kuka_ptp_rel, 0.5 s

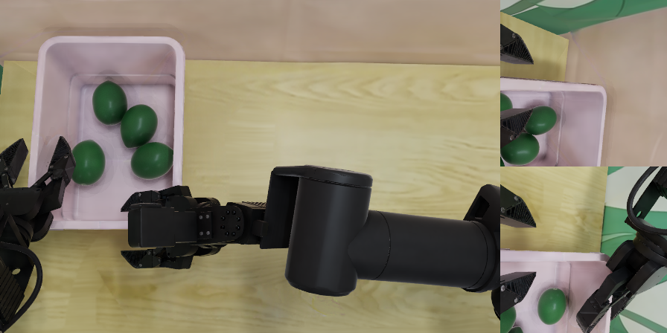R joints -40 -17 70 -119 -26 63 15, 290 213 115, 6 72 -69, 100 -1 8, 55. L joints 31 29 20 -135 46 46 10, 411 340 117, 83 -6 -56, -1 -100 8, 56. Camera 178 50 971, 22 -1 -98, -4 -100 0

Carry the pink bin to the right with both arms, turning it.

R: PTP_REL {A1 0.15, A2 -0.19, A3 -0.12, A4 -0.20, A5 0.18, A6 -0.22, A7 0.04}
R: GRIP(0.0)
L: PTP_REL {A1 -0.01, A2 0.03, A3 0.15, A4 -0.07, A5 0.12, A6 0.11, A7 -0.05}
L: GRIP(0.0)
